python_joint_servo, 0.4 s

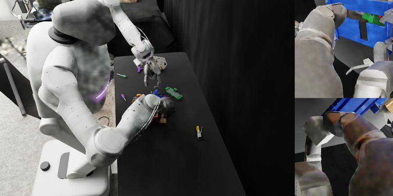R joints 77 -54 -4 107 -82 -2 -35, 436 -64 156, 0 46 -89, -99 15 8, 13, tips -42 -84 194, -41 -105 195, -24 -78 97, -5 -82 91, 16 -87 80. L joints 93 -53 -25 103 -43 1 -14, 385 92 179, -35 -63 -69, 85 10 -52, 48, tips -50 67 199, -48 124 199, -25 77 99, -5 79 94, 14 83 85. Camera 259 -829 1058, 8 68 -73, 99 -12 0
right.servo_j([1.339, -0.936, -0.067, 1.867, -1.427, -0.035, -0.606])
right.gripper.move(0.013)
right.move_thumb(-0.042, -0.084, 0.194)
right.move_index(-0.041, -0.105, 0.195)
right.move_middle(-0.024, -0.078, 0.097)
right.move_ring(-0.005, -0.082, 0.091)
right.move_little(0.016, -0.087, 0.080)
left.servo_j([1.618, -0.925, -0.429, 1.794, -0.744, 0.012, -0.237])
left.gripper.move(0.048)
left.move_thumb(-0.050, 0.067, 0.199)
left.move_index(-0.048, 0.124, 0.199)
left.move_middle(-0.025, 0.077, 0.099)
left.move_ring(-0.005, 0.079, 0.094)
left.move_little(0.014, 0.083, 0.085)

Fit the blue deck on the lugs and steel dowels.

right.servo_j([1.338, -0.930, -0.071, 1.861, -1.432, -0.037, -0.606])
right.gripper.move(0.000)
left.gripper.move(0.049)
